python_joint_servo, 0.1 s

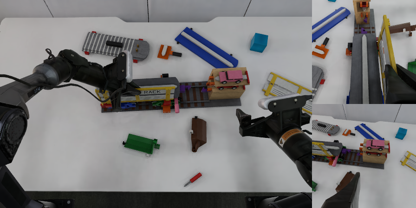R joints 15 45 -21 -18 21 19, 242 -262 234, 75 14 -65, 18 -98 0, 99. L joints -14 112 -67 -59 53 114, 343 64 154, 2 -71 -70, -100 -3 0, 6. Camera 11 5 845, 38 0 -92, -2 -100 -1
right.servo_j([0.270, 0.786, -0.374, -0.318, 0.358, 0.336])
right.gripper.move(0.099)
left.servo_j([-0.247, 1.960, -1.169, -1.034, 0.918, 1.992])
left.gripper.move(0.006)

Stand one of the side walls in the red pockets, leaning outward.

left.servo_j([-0.246, 1.973, -1.157, -1.051, 0.902, 2.014])
left.gripper.move(0.000)
